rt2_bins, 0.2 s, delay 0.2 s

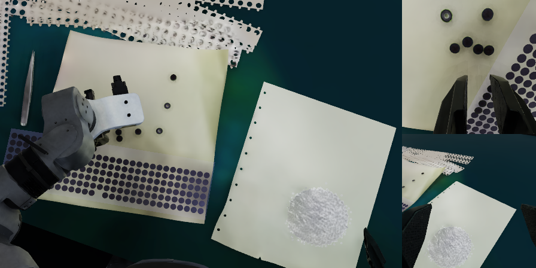R 166 -275 175, 88 40 -26, 40 -92 -6, 82. L 288 158 28, 5 -12 -99, -94 -34 -1, 20. Camera 103 -18 960, 21 2 -98, 8 -100 0

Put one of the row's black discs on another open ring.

0 128 128 128 128 128 128 0 125 131 127 130 129 124 192
